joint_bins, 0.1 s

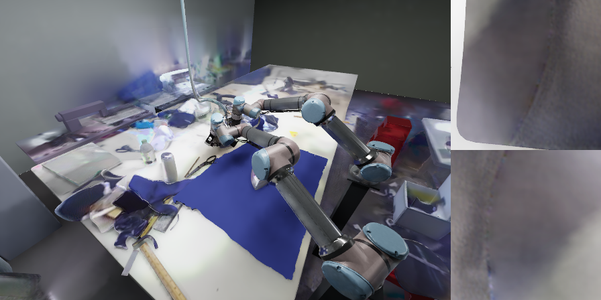R joints 88 -33 50 -116 -93 117, 878 -215 36, 16 -5 -99, 87 -47 17, 1. L joints 64 -19 31 -129 -98 -87, 934 -48 37, 34 -32 -88, -78 42 -46, 0. Camera 250 837 779, 45 -68 -58, -83 -55 0

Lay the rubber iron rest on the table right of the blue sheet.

128 128 129 128 128 128 0 128 128 128 128 128 128 0
